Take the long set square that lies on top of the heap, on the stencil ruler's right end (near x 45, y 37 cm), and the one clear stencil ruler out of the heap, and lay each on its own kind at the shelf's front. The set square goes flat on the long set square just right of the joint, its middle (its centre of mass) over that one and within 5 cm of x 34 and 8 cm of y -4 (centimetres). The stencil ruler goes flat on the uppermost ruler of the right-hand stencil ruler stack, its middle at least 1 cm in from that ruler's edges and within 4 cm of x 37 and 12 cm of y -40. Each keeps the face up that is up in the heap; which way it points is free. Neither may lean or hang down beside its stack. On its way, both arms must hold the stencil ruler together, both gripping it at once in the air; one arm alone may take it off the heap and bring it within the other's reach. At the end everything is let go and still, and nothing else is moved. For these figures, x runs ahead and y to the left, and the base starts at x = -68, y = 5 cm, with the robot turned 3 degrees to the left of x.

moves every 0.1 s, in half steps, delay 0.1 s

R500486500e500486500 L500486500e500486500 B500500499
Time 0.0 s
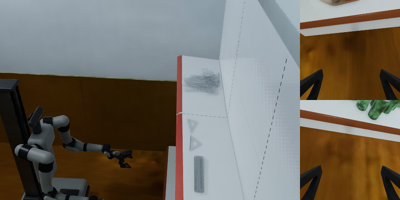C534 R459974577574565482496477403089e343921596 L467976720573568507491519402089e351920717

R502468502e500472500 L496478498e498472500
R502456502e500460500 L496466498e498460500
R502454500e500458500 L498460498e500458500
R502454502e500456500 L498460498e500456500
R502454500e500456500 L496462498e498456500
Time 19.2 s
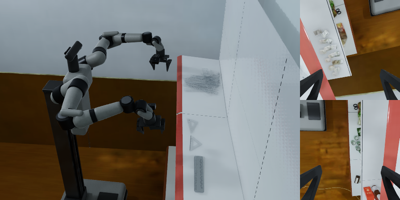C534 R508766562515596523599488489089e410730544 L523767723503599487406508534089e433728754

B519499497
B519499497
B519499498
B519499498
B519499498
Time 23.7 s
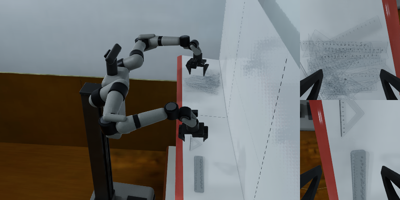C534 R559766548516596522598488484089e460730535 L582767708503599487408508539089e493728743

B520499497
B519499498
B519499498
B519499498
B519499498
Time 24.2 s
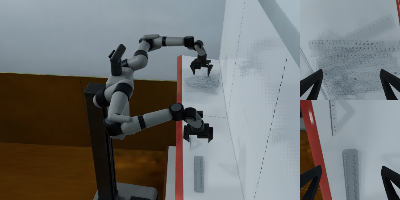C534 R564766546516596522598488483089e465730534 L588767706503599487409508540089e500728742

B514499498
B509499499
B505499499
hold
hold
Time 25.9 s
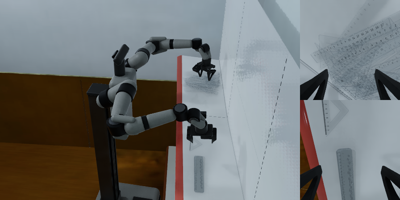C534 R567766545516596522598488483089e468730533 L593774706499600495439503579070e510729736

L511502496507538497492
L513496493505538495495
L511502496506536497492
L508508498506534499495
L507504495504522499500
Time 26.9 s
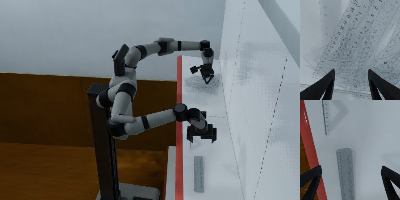C534 R567766545516596522598488483089e468730533 L596779706501600504487496599050e521725724

L502496500e504488491
Le502488491
L504494497
L503496493
hold
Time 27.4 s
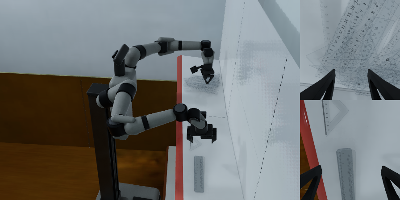C534 R567766545516596522598488483089e468730533 L596779706501600505488496599050e522724723

hold
hold
L502502498502500502500
L502510500
L502514498
L502514500e504486489
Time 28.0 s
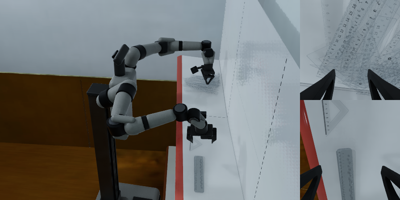C534 R567766545516596522598488483089e468730533 L597780706501600506488494599050e522724722

L502514498500498502500e505482485
L500500500
L500500500500500500500
L498504502
hold
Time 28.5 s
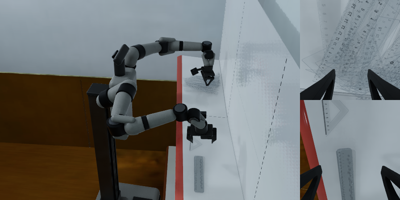C534 R567766545516596522598488483089e468730533 L597783706500600507488493599050e523723721

L500508500
L500512498
L500516498
L502514498e501492494
L502514498e500488492
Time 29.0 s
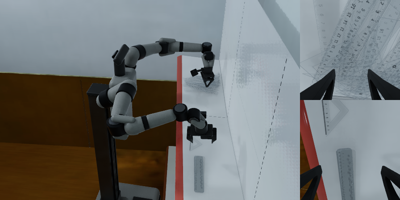C534 R567766545516596522598488483089e468730533 L596786706499600507488493599050e523724721

L502510498
L500500500
L500500500
hold
hold
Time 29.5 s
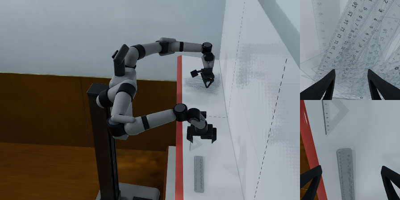C534 R567766545516596522598488483089e468730533 L597786706500600507489493599050e523723720

L500504500
L502506500
L502508500
L502512500502496500500
L500500500500500500500
L500500500500500500500
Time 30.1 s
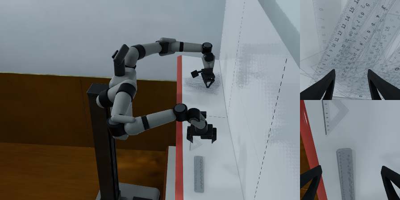C534 R567766545516596522598488483089e468730533 L598786706501600507487493599050e523723720

hold
hold
L500500500500500500477
L500502500500500500477
L500502500500500500489
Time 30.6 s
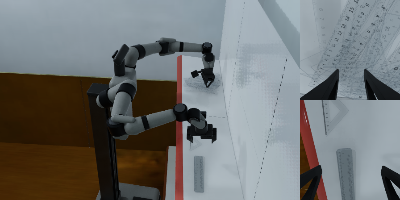C534 R567766545516596522598488483089e468730533 L598787706501600507487493599026e523723720

hold
hold
hold
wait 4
L498488500
L500480500
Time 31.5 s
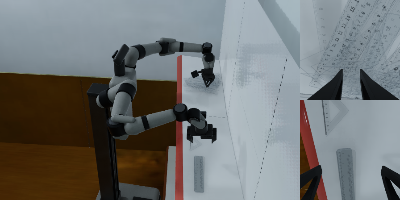C534 R567766545516596522598488483089e468730533 L598787706501600507487493599026e523723720

L495470497500506500510
L491462496500514500510
L490460492500516500514
L494462491502514498510e499468484
L498476492502510498506e500476488
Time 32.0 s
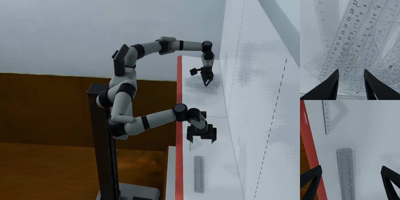C534 R567766545516596522598488483089e468730533 L594783705499600508496492600043e523721719

L505478495
L504484499
L502486500
L502486500
L504486499
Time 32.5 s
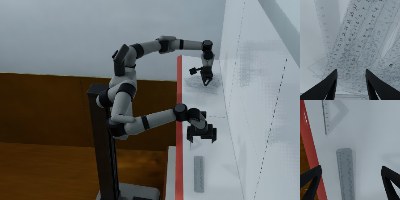C534 R567766545516596522598488483089e468730533 L595782705500600508498492600044e523719718

L502490502
L502494500
L502494498
L502496498
hold
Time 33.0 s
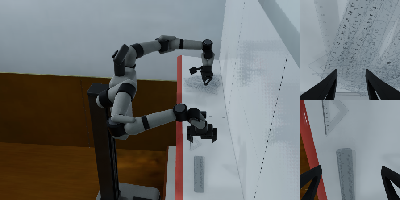C534 R567766545516596522598488483089e468730533 L595781705501600508498492600044e523718718

hold
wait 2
L500504500498500502500
L502510502
L504512499499502504500
L502512500e513502483
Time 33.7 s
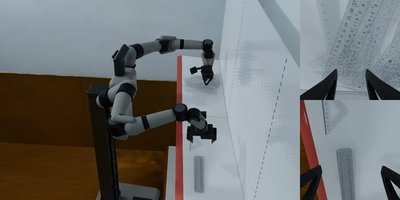C534 R567766545516596522598488483089e468730533 L596781705500600507499493600044e524719717

L500514500
L502512498500502502500
L502514500499502504500
L502512498
L500512500
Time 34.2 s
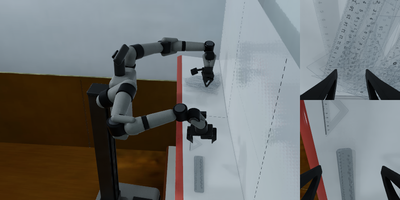C534 R567766545516596522598488483089e468730533 L596784704498600506500494600044e527721714

L500510502
L499512504
L499512504
L499510504
L499510506
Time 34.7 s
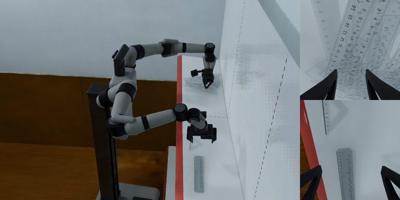C534 R567766545516596522598488483089e468730533 L596787704497600506501494600044e527723714

L497512507
L497516505
L500500500500500500500
L500500500
hold
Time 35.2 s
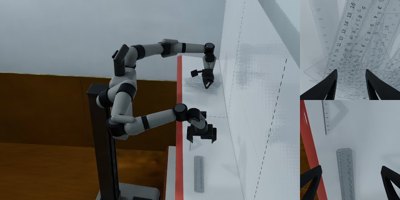C534 R567766545516596522598488483089e468730533 L597787704498600506501494600044e527723715

hold
L498504502
L497506505
L495510507502498502500
L493514505
L495512505
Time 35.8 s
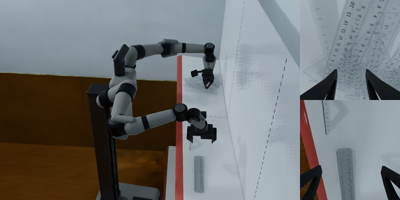C534 R567766545516596522598488483089e468730533 L597787704499600507501493600044e527723715

L495512505
L494512503
L500500500500500500500
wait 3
L498502502502500500500
L498502502504500499500
L498502502506498501500
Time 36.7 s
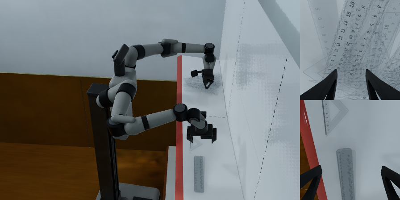C534 R567766545516596522598488483089e468730533 L597787704499600508502492600044e527723716

L498502502506498501500
hold
L500502502506500501500
L500502502506500501500
hold
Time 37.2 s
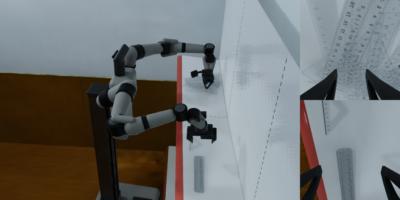C534 R567766545516596522598488483089e468730533 L597787704499599511501489599044e526723715

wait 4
L500498500
L500496500
hold
hold
hold
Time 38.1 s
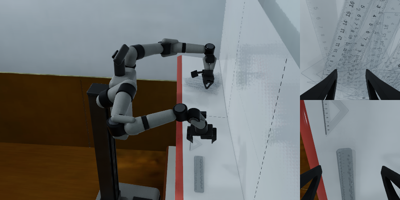C534 R567766545516596522598488483089e468730533 L597787704499599512501488599044e527722715

L498498500500500500481
L498498500498500500481
L500498500498500500490
L500496498500500498494
L500498500500500500494
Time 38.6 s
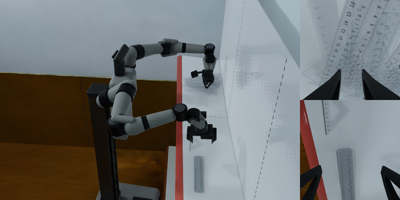C534 R567766545516596522598488483089e468730533 L597787704499599512501488599032e527722715

L500498498498500500494
L500496500498500500504
hold
L500496498500502500490
hold
